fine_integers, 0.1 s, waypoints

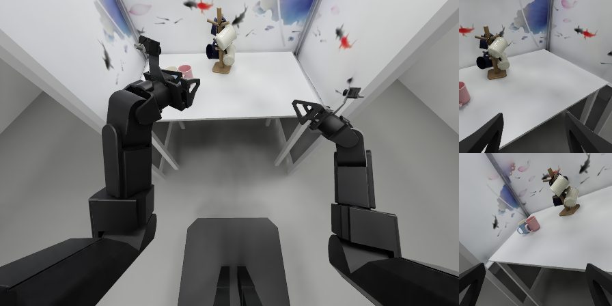R 582 -219 239, 82 58 0, 50 -70 -51, 99. L 583 135 326, 86 -49 -16, -50 -87 0, 59. Base. Camera 217 23 553, 50 0 -87, -1 -100 0
58207,-21926,23869,-17991,-720,-15156,9940,58329,13536,32563,20961,-5635,17847,5879,0,0,0

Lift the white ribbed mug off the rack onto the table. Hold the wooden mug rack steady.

58207,-21926,23869,-17968,-676,-15076,9940,58329,13535,32563,20981,-5501,17827,5970,452,31,0
